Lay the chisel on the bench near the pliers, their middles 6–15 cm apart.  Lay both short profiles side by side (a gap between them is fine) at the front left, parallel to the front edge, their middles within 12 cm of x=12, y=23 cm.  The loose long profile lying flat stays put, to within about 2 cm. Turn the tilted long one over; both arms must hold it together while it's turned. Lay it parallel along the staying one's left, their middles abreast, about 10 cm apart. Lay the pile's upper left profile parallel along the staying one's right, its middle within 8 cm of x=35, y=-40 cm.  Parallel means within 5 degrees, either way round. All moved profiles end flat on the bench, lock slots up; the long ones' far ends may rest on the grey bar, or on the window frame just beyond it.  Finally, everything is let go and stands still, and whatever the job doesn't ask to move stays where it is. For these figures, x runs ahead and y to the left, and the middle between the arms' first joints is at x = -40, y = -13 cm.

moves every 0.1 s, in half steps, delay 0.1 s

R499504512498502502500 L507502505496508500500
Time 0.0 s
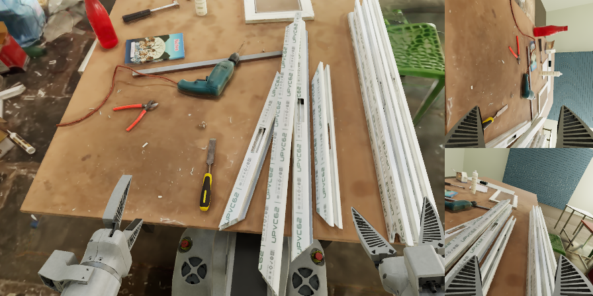C559 R574651307509534594595470502119e595602148 L443659316508541591502409541119e443616153

R500510522495502507500 L515504512494516503500
R498504522497502506500 L520498516496518502500e410524522
R499498524498502504495 L522500518494520503492e395524531
R497504526496502504495 L522508518492524505492
R497502526498502504500 L524502522494524505500
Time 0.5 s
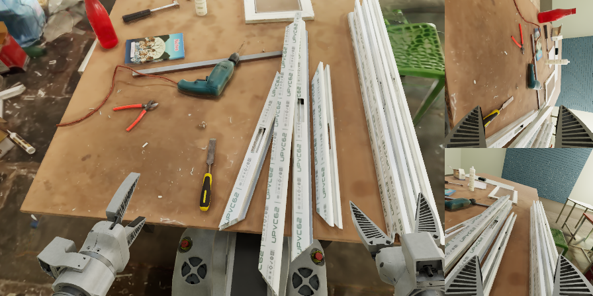C559 R574654310509538592597474501117e596610153 L445661318517546587508411546115e428621158

R499502526499502506500 L524502520495524507496
R501508528495502507500 L524502520495524507495
R501508530495502507500 L524502520492524505500
R503498526 L518500516494516505500e425496550
R505500526498502504491 L516500516497516506495e423482548
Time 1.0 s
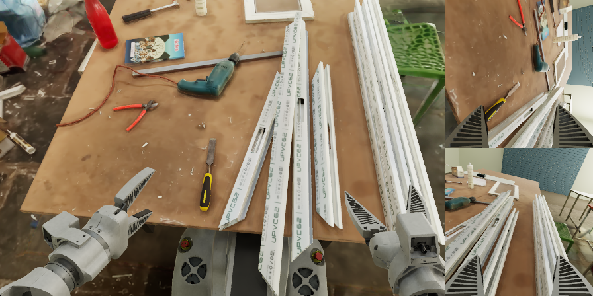C559 R573656317508542590598480500114e598622163 L451663323533554578521416549107e408627173

R499510526495504507491 L515506512494520505495
R501506530497504506500e518530554 L514506517494520505500
R501500528498502504500e519518544 L516504514494518505500e430468558
R501504526496502504500 L516502514495518507494e422454563
R499508528495502507500 L513508513495518509494
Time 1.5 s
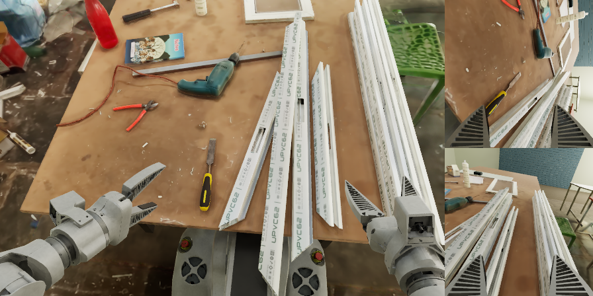C559 R573658323508546588599485498104e601629174 L455664326543558569531419549100e391623186

R501506532497502506500 L516506516495520507500
R501504528498502504500 L514502515494518505500e447450566
R501506526496502504492 L512502517497518506495e443434570
R499508526495500507492 L513512513493520509495
R501504530497502506500 L516510514493520509500
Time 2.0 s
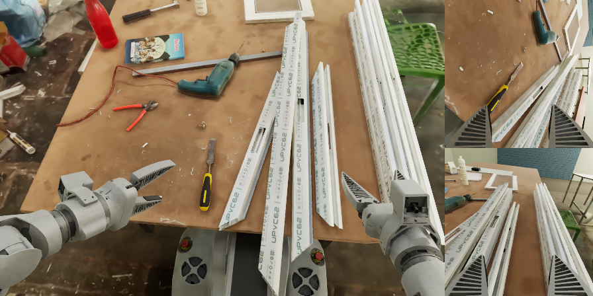C559 R573661329507551586600491497098e602634184 L459665329550564558543423548092e378611203

R501506526496502504500e486528538 L515502512497518506500e471444565
R501504526497502506500e484528540 L514500515497518506495e473432567
R499506528497502508500 L515512510493520509495
R499508530495502507500 L517508512495520509500
R501506524497502506500 L514500515497518506500
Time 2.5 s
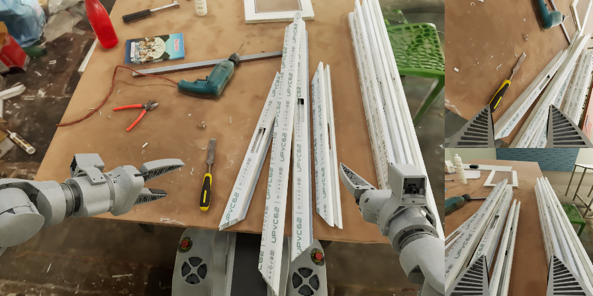C559 R573663334505554584600496496096e600639193 L462667331555569547553428545086e372600219

R503502528499502506492 L516500516497518506494e499450566
R497508526495500507492e488518541 L516500518497520508494
R497506530495500507500e489518547 L516500518497520510500
R499504526497502506500 L512498517499518508500
R499506526497502506500 L510496519499518508495e517452565
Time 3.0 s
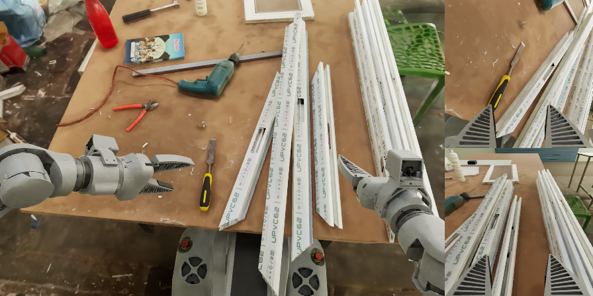C559 R573666341503558581600502495088e599643204 L467669335557575533565434538081e372587238

R497508526497500508500 L512498519497520508495e513496565
R499506528495502509500 L516474541503520508500
R494508523495500507500 L521462548505518506500e512560555
R501504528496500504492 L527460549505522506494e519570562
R497508526497500506492 L537460546506522503494
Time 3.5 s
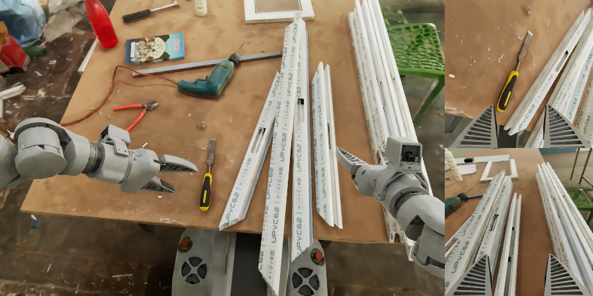C559 R573668347501562579599508493086e599644212 L468675335555582519575442532074e375588252

R497508528497500508500 L528472537504520504500
R492508523497500508500 L523484526500516504500
R495506525495500507495 L521484526500516504495e523468562
R495508527495500509495e510490533 L517482532503518506495
R499506530497502508500e511488531 L520476538505520508500
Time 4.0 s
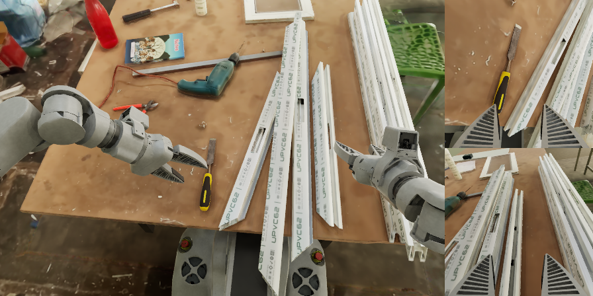C559 R573671353497565576599514492076e598643220 L473675339552585508582447520066e382592268

R501504524497502506500 L521478530503518506500e530460559
R499504526497500506500 L519476532505516506494
R499506528497500506500 L521482532503518508494
R495508529497500506500 L523492524501520508500e551460563
R492506523497498506500 L521480528503516506500
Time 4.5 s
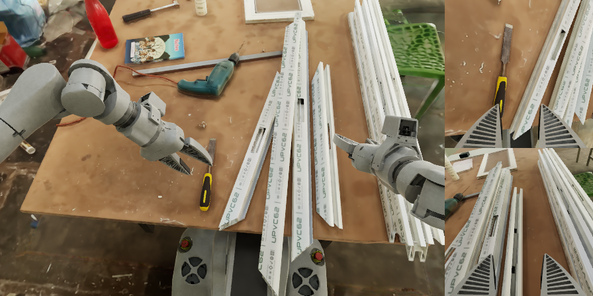C559 R573673359495567574598518491075e599642226 L476676343547588499588453509059e390585281

R492506523497498508492e510486523 L519484526507516509495
R495508525495500509492e511486525 L520500516505516512495
R503506530497502506500 L520502516505516514500
R501502526499500506500 L516500516507514511500
R499504524499500506500 L513498513511510511500
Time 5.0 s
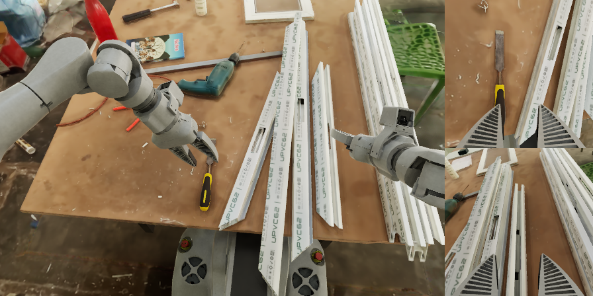C559 R573676366490569571596524490066e600640233 L481676348537593496593463495055e401578292

R499510526496500504500 L509508505514506515500e504470504
R497512528496500504500 L506508503516504516500e500468500
R501504524 L507492513515502510500
R500506522498500504496e504490518 L500500504515498508495
R498512522e504490520 L494510497519496512495
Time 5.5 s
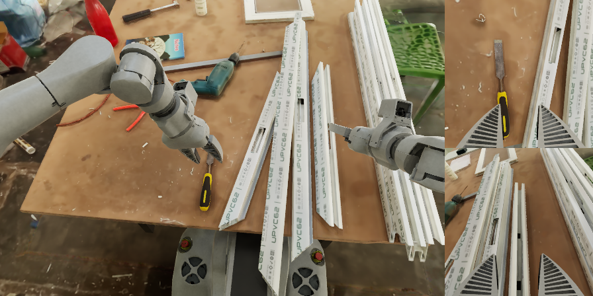C559 R573679371487570570595528489066e599639238 L483678349527596504596474487055e403573294

R503510528498500504500 L493512493521496512500e478478482
R502506520 L498502498515496506500e491472491
R502506520 L498490504517494504500
R498514522498500502500 L494498501521494510500
R499514526 L491508491521494512500
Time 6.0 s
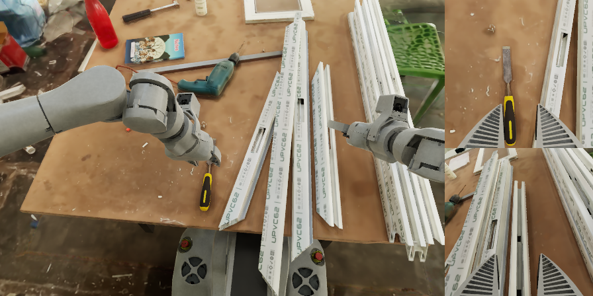C559 R573682376485571568594531489063e598637242 L481681347517596521598486487050e398570290

R498506518 L500494500515496504500
R497508514 L500492504517496504500
R498514516500498502500 L492508499519496508500e519464510
R500514518 L500502500521496508500
R502508516 L507486511519498506500
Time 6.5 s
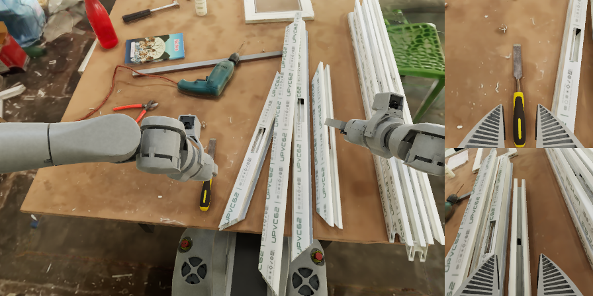C559 R572686380484572568594532489063e597637245 L478685344508594533599495490050e399565290

R499504512 L506500503508498503500e526474513
R499502510 L507504507
R499502508 L507506507504500500500
R499502508 L502512504
R499502506 L500514498502500500500e525478511
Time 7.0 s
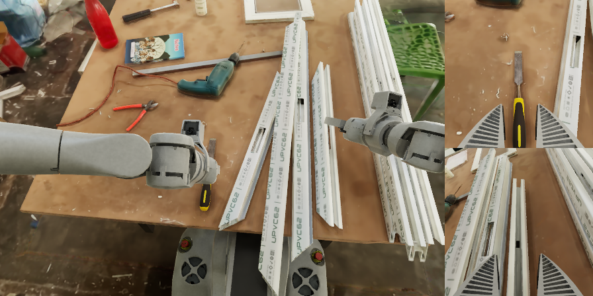C559 R573687382483572568594532489063e596637247 L478685345505591541600498491050e404561293

R499502506 L500512498e532468513
R499502506 L509494513
R499502506 L507500507504500502500
R499502506 L500508502e527482509
R497502506 L500510498e531476509
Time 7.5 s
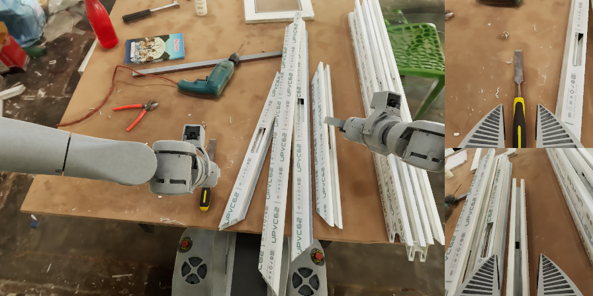C559 R573688383483572568594532489063e596637248 L478689345504591542600499491050e409557295

R499500506 L507500507
R499500506500500500500 L505502506
R499502506 L500508502e527482507
R498502504 L500510500502500500500e535478508
R498502504 L505500510
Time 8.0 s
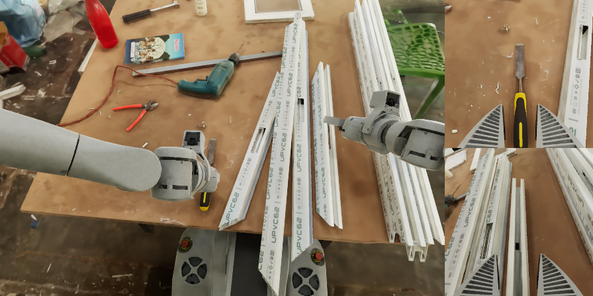C559 R573689384483572568594532489063e595636249 L478692344504591542600500491050e415554297

R499502506 L504504504
R499502506 L502506500e529486507
R498500504 Le527484505
L505492510
L502496504
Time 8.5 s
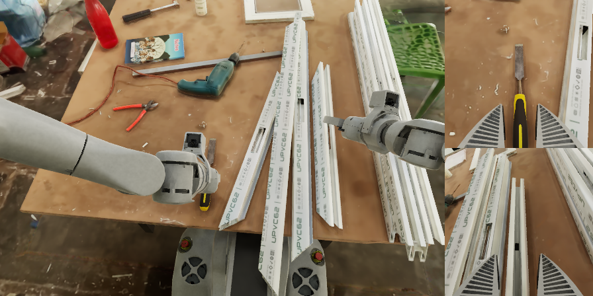C559 R573689385483572568594532489063e595636249 L478693344504590543600500491050e420551298

hold
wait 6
L500512500502500502500
L500524500
L498528498
L498530498e529506511
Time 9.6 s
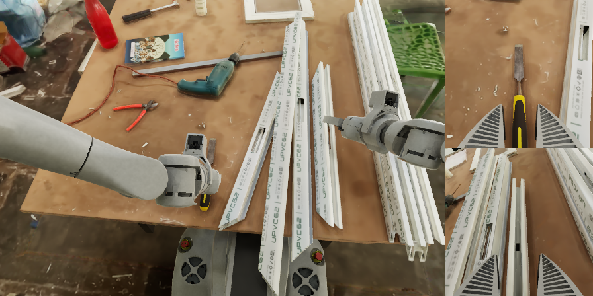C559 R573689385483572568594532489063e595636249 L478695345504590544600500491050e421552299

L500530498e533506511
L504522504500500500500
L502526502
L498528498
L500526498e523514510
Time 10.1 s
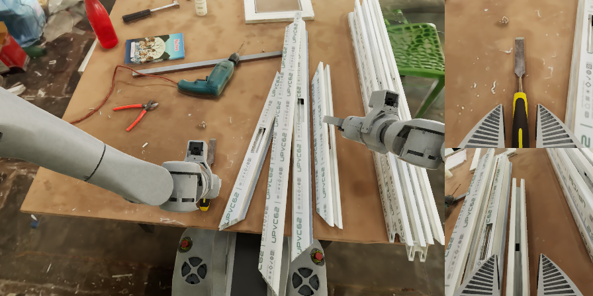C559 R573689385484572568594532489063e595636249 L478702345503590544600500492050e426555301

L500518500e525506507
L502506502502500500460
L500502502502498500460
L502502498500500500471
L502502498500500500476
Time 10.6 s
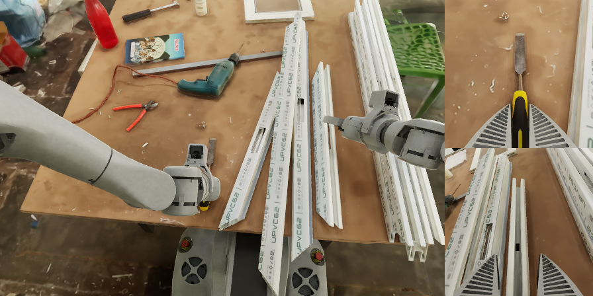C559 R573689385484572568594532489063e595636249 L478705345503590544600500492024e429556302

L500502498500500500476
L500502498498500500476
L502490498
L500478496
L502470500
L500470502
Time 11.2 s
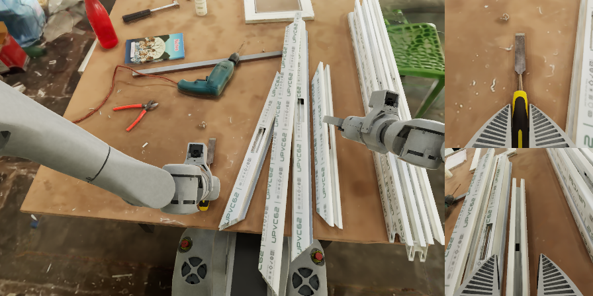C559 R573689385484572568594532489063e595636249 L478703344503590544600500493024e429554302

L500468502e505468491
L500468500e507466489
L504466504
L502480502
L500494500
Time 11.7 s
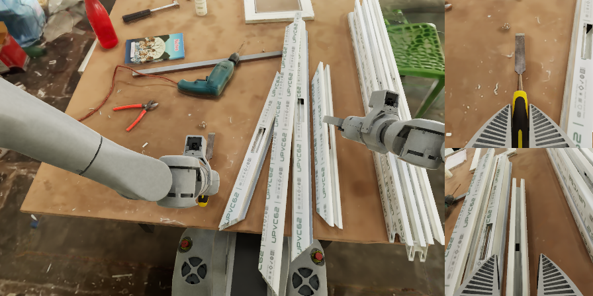C559 R573689385484572568594532489063e595636249 L478696345503590544600500493024e428548300

hold
hold
L491498509500504502490
L484498518500508502490
L480494524502510500490
L480492524502508500490
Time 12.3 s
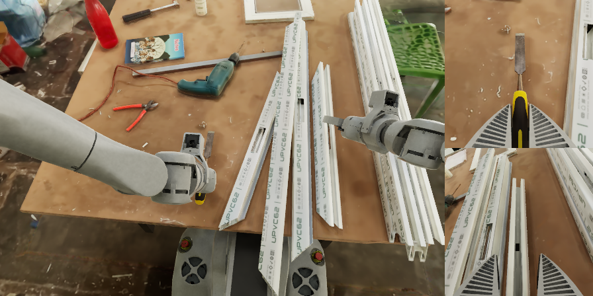C559 R573689385484572568594532489063e595636249 L476695346504590543599501489024e427546299

L481492526500508500490
L490494519
L488494519502506500490
L484496522502508500490
L480494524500508500490e469502491
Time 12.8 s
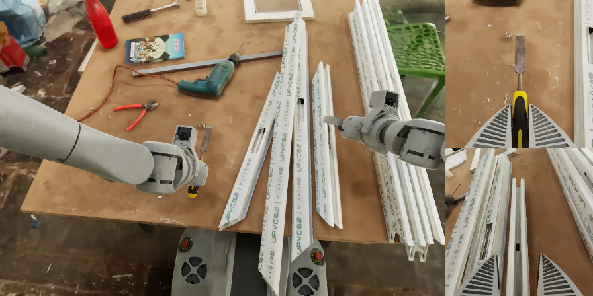C559 R573689385484572568594532489063e595636249 L472695351507590543598500483024e424544297

L480494524500508500490e467504489
L478496522500508500490
L478496522500508500490
L479494526500508500490
L482494522500506500490e473506493
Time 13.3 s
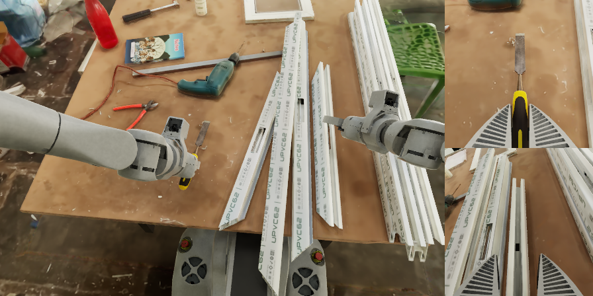C559 R573689385484572568594532489063e595636249 L468694356510590542597500476024e420544295

L482494520502506500490e469510491
L478500518500508500490
L478500520498508500490
L478494524500508500490
L478494524502508500490e473510491
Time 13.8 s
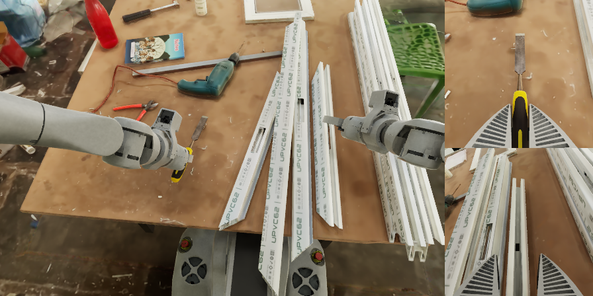C559 R573689385484572568594532489063e595636249 L463693361514590541595500469024e415544294

L478494524502508500490e471514491
L476500519498508500490
L479502514498506500490
L480498518500506502490
L478496522500508502490e481510494
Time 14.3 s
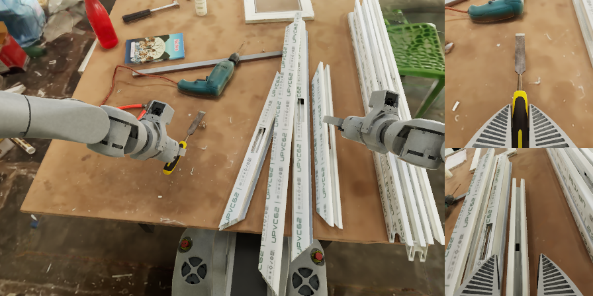C559 R573689385484572568594532489063e595636249 L458692366517590541593500463024e412546292

L476496525500508500490e479512494
L474502517498506500490
L476500519500508500490
L476498521500510500490
L476498521500508502490
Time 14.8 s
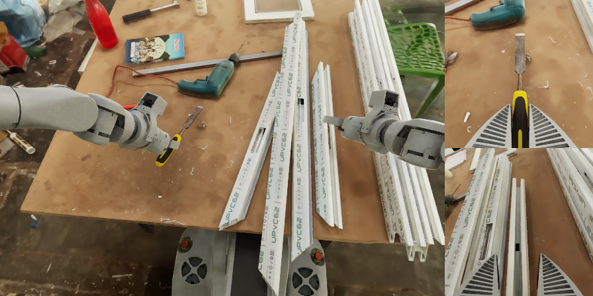C559 R573689385484572568594532489063e595636249 L453691372520590539589500455024e409547292

L480498518500506502490e490512499
L482500518500506500490e488514499
L475504515498506500490
L474502519500508500490
L476500521500508502490
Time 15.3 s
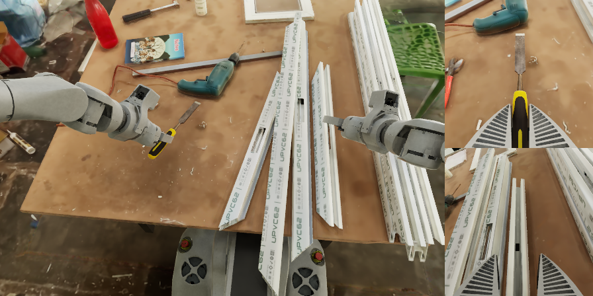C559 R573689385484572568594532489063e595636249 L449690377523590538586500449024e408549292

L476498521500508502490
L478498520500508500490
L476500521500508500490
L480500516500508502490
R498504500 L482500518500506502490
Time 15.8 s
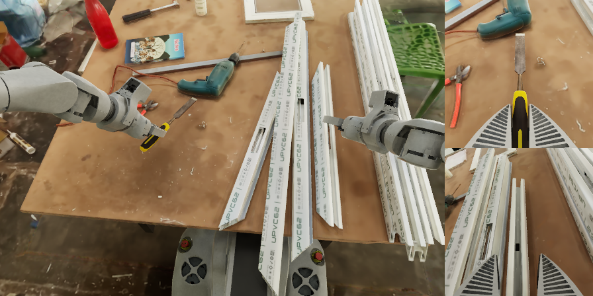C559 R573689385484572568594532489063e595636249 L444690382525590537582500443024e410550293

R496508500 L480500522500508500490e501516506
R496512500 L478502522500508500490e501520508
R496514498 L474506517498506500490
R496514498 L474504519498508502490
R496516496 L478502522500510502490
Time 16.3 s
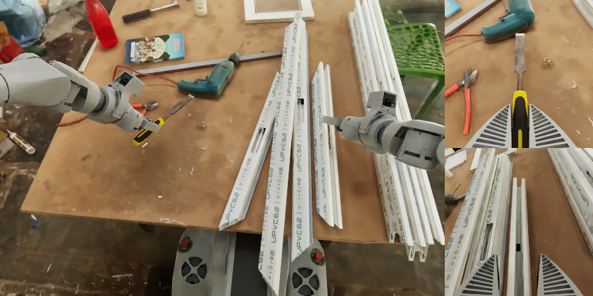C559 R572690386483571568594532489063e594637249 L439689387528590534578500437024e411554295

R498516496 L480500524502510500490
R498516496 L484502518500506500490
R498516496 L489514511
R496518496 L495524507500502502490
R496518496 L497530506
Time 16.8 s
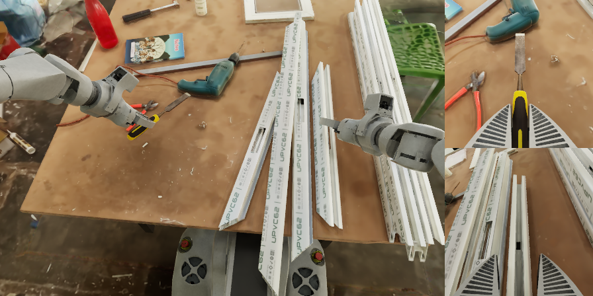C559 R571693386483571568594532489063e594637249 L434691391529590532574500433024e414558298

R496518496 L499530506502504500490
R496518496 L499530506
R496520496 L497530506
R496516496 L498524504500504500490
R494520497 L500524502
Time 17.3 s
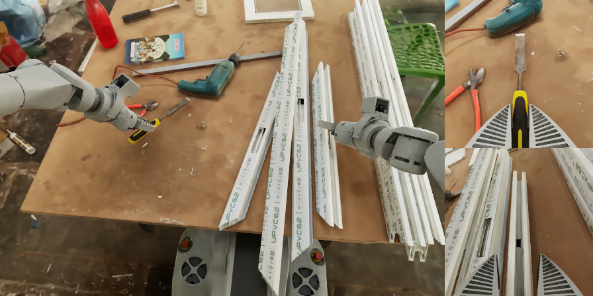C559 R570696386483571568594532489063e593638249 L433698392530590532573501432024e416564300

R494526497 L502526502
R492530497 L502530500
R494524497 L502522502
R496514496498500500460 L504514502500500500518
R500508496498500500460 L504508502500500500518
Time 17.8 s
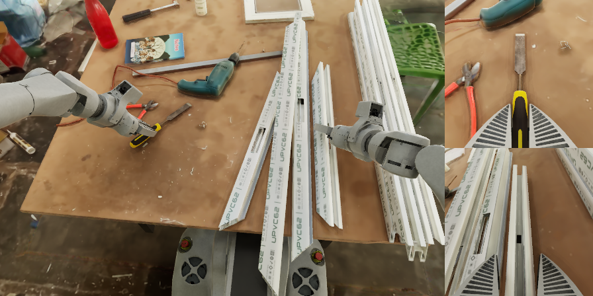C559 R568700386483571568594532489053e591639248 L433704392529590532572501431025e418569301

R500492496498500500460 L504504502500500498516
R500480496498500500460 Le492504497
R500470498500500500460
R500464502 L491506495
R502472502 L492504497
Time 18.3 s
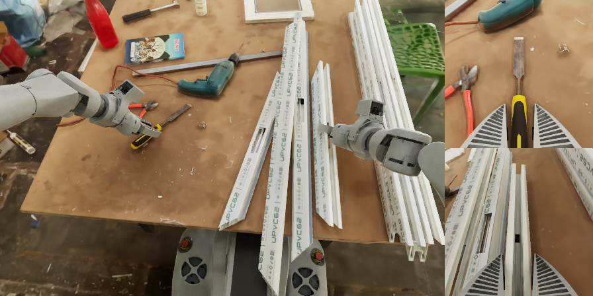C559 R568697385484572567594532488044e592639249 L434704393531590532572500431040e418570301

R502472502 L494492497
R502468502 L498480496
R500462504 L498472498
R500462502 L498470498
R500462502 L498470498
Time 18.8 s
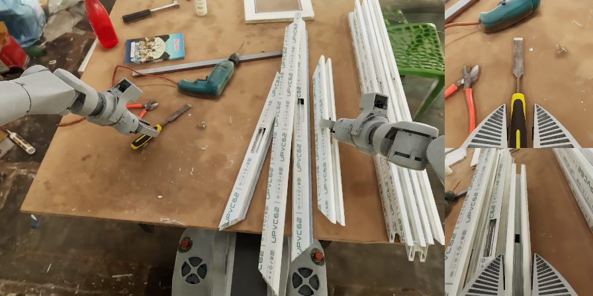C559 R568691385484572567594532488044e592638250 L434701392531590531572500431040e416567300

R502470502 L498476500
R502472502 L498474500502498502500
R502472502 L498472498
R500470502 L500466500500496500500
R502470502 L500466500
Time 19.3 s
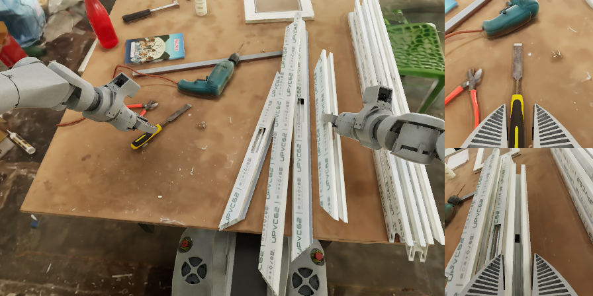C559 R568685385484572567594532488044e593637251 L434695391530590532573500432040e414561298

R502470502 L502468498500496500500
R502470502 L500468500
R500470502 L500466500502496500500
R500476502 L500474500e483484488
R500484502 L504474500500494498507
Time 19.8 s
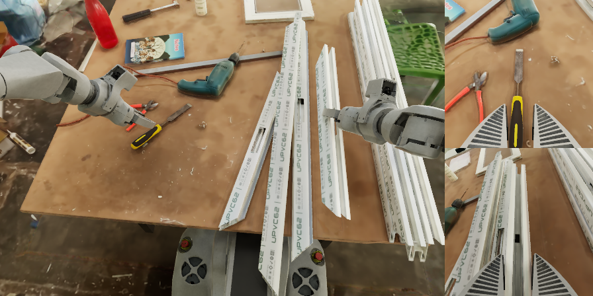C559 R568680385484572567594532488044e593635253 L434688390528590533575501434040e411555296

R500490502 L504472500500490498506
R500492502 L506468501502488500500
R500492502 L506466503502488500500
R500494500 L508466503500490498500
L508466503500490500500
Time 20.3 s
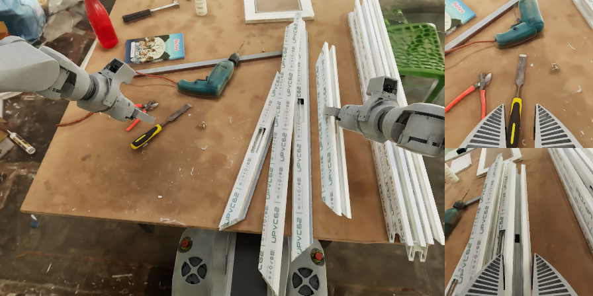C559 R568679385484572568594532488044e593635253 L435682390526590536580501440045e409551293

L506476501502492500500
L506476501502492500506
L506472501500488498505
L510466503500486498500
L508468503502486500500
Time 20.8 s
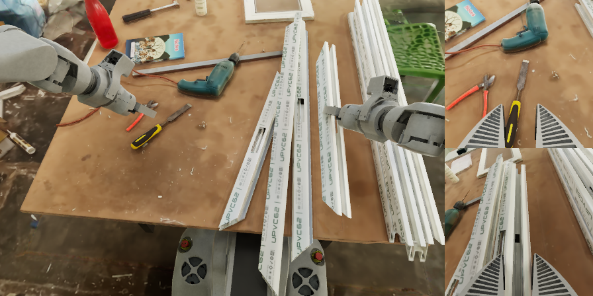C559 R568678385484572568594532489044e593635253 L436675390523589538586500449049e407547291

L508468503502488500500
L506474501500492500500
L506474501500490500505e489496489
L510470501502488500505e487494489
L506478495500486498500
